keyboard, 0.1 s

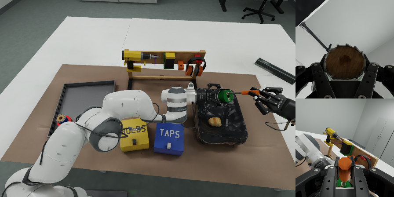R 446 515 402, -75 2 66, 62 -31 72, 21. L 417 652 480, 99 -10 -7, 0 -59 81, 66. Camera 866, -1 81 58, 100 1 0

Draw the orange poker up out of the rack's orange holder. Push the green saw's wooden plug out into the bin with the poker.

R> a1 f2 w1 x21 L> x41
